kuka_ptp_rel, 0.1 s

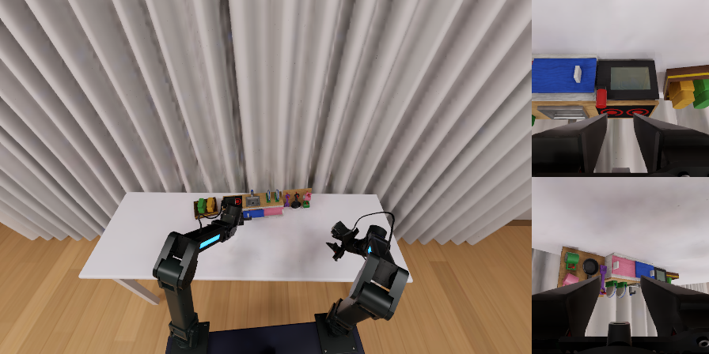R joints -38 87 44 -33 -46 -72, 296 -309 153, 57 49 -66, -66 76 0, 42. L joints -24 107 60 0 -19 -18, 452 118 138, 71 3 -70, -4 100 1, 26. Camera -112 -5 1016, 68 -4 -73, -6 -100 0

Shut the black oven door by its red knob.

R: GRIP(43.2)
L: PTP_REL {A1 0.22, A2 -0.55, A3 -0.51, A4 -0.01, A5 0.17, A6 0.18}
L: GRIP(26.7)
